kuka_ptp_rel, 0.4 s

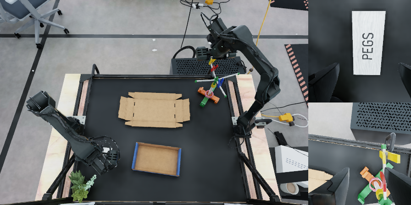R joints -53 99 113 -84 6 27, 303 -257 278, 33 12 -94, 15 -99 -7, 41. L joints -43 85 55 -61 0 -128, -162 286 79, 1 1 -100, -9 -100 -1, 70. Camera -294 19 1025, 42 0 -91, 1 -100 0

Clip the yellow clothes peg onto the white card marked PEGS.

R: PTP_REL {A1 -4.93, A2 -0.65, A3 1.77, A4 -1.65, A5 0.05, A6 -5.91}
R: GRIP(41.9)
L: GRIP(69.7)
